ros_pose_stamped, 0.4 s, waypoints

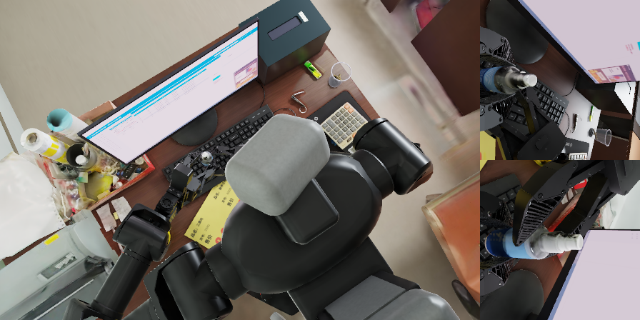R 290 78 85, 55 71 -44, 79 -62 0, 38. L 289 73 138, 39 -72 -57, -88 -47 0, 38. Camera 63 93 1232, 15 -9 -98, -54 -84 0
right_pose: {position: {x: 0.2895, y: 0.0776, z: 0.0852}, orientation: {x: -0.763, y: -0.372, z: -0.476, w: 0.232}}
right_gripper: {position: 0.0378}
left_pose: {position: {x: 0.2894, y: 0.0733, z: 0.1379}, orientation: {x: 0.761, y: -0.456, z: 0.398, w: 0.235}}
left_gripper: {position: 0.0377}

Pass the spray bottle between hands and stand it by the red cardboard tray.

right_pose: {position: {x: 0.2900, y: 0.0771, z: 0.0850}, orientation: {x: -0.762, y: -0.372, z: -0.476, w: 0.232}}
right_gripper: {position: 0.0000}
left_pose: {position: {x: 0.2890, y: 0.0731, z: 0.1382}, orientation: {x: 0.759, y: -0.458, z: 0.396, w: 0.237}}
left_gripper: {position: 0.0000}
